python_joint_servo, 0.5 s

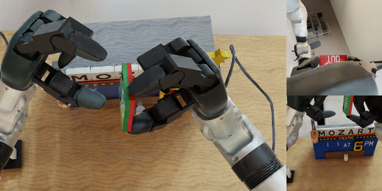R joints -64 -35 57 27 49 -59 -10, 285 -2 393, -54 80 26, 32 -9 94, 59, tips -29 43 126, -31 111 125, -58 39 54. L joints -70 41 -60 37 -70 -58 -10, 320 47 391, -40 -92 7, 32 -7 95, 72, tips 18 35 127, 19 115 127, 46 35 50. Camera 144 -8 880, 31 0 -95, 2 -100 0
right.servo_j([-1.109, -0.617, 0.998, 0.466, 0.862, -1.035, -0.178])
right.gripper.move(0.059)
right.move_thumb(-0.029, 0.043, 0.126)
right.move_index(-0.031, 0.111, 0.125)
right.move_middle(-0.058, 0.039, 0.054)
left.servo_j([-1.221, 0.722, -1.049, 0.654, -1.215, -1.011, -0.183])
left.gripper.move(0.072)
left.move_thumb(0.018, 0.035, 0.127)
left.move_index(0.019, 0.115, 0.127)
left.move_middle(0.046, 0.035, 0.050)

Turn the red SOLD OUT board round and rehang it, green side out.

right.gripper.move(0.051)
right.move_index(-0.031, 0.112, 0.125)
left.servo_j([-1.235, 0.748, -1.107, 0.517, -1.055, -0.980, 0.037])
left.gripper.move(0.077)
